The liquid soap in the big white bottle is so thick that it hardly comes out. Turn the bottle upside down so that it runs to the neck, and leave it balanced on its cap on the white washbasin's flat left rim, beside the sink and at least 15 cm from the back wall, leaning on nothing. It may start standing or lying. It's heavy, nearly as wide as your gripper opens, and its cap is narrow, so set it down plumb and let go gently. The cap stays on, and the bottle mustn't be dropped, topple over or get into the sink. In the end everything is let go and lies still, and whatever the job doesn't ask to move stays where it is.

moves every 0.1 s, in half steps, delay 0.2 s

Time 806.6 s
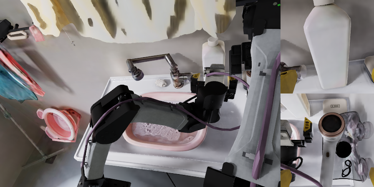C546 R544602344514586549597498475094 L522641385527512595596509472094

L508504519502488487500
L505506518502488490500
L501504515502492492500
L499502512502494495500
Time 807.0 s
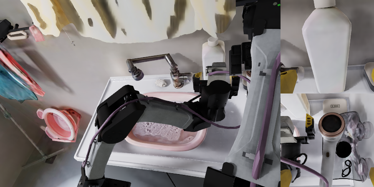C546 R544602344514586549597498475094 L524641387523510597597504476094

L498504510501494497500
L498506510
L498506510
L498508508
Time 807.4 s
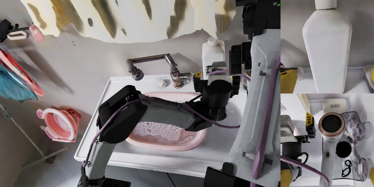C546 R544602344514586549597498475094 L524641387522509597597503478094

L497506506
hold
hold
hold
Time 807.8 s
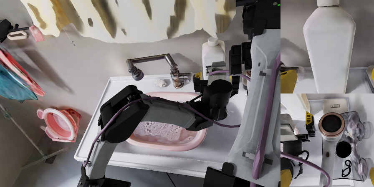C546 R544602344514586549597498475094 L524642388520509598598503480094

hold
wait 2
L504504516504502500500
L508508532509500500500
L508512545513502500500
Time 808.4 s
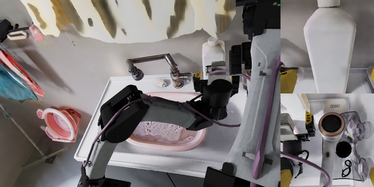C546 R544602344514586549597498475094 L524642388520508598598502480094

L508512550514502501500
L509506547513504500500
L516496543515506499500
L518494543517508498500
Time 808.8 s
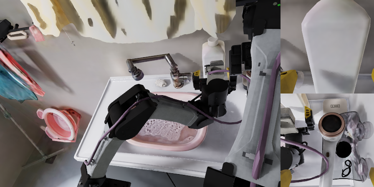C546 R544602344514586549597498475094 L523646396517504599599502483094

L519496544517508498500
L515498528513508500500
L515498524513508502500
L516496521513508502500
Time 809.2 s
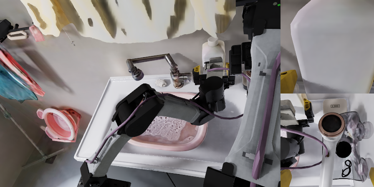C546 R544602344514586549597498475094 L525647404517497599599501483094

L518494522512508501500
L513498516508506502500
L512500514508506502500
L511500512508506502500
